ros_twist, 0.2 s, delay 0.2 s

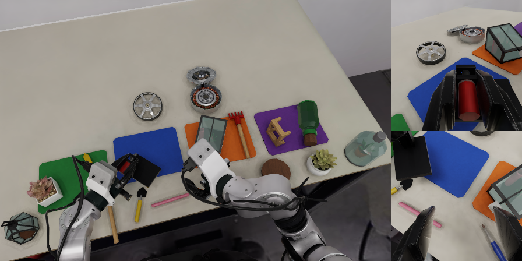R 301 10 92, 67 43 -61, 55 -84 2, 68. L 352 157 99, 74 -65 -18, -67 -74 -7, 20. Camera 68 60 712, 47 -10 -88, -20 -98 0

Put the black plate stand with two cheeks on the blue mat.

right_twist: {linear: {x: 0.015, y: 0.036, z: -0.009}, angular: {x: -0.02, y: 0.04, z: 0.14}}
right_gripper: {position: 0.068}
left_twist: {linear: {x: 0.019, y: -0.051, z: 0.001}, angular: {x: 0.07, y: -0.08, z: -0.12}}
left_gripper: {position: 0.000}
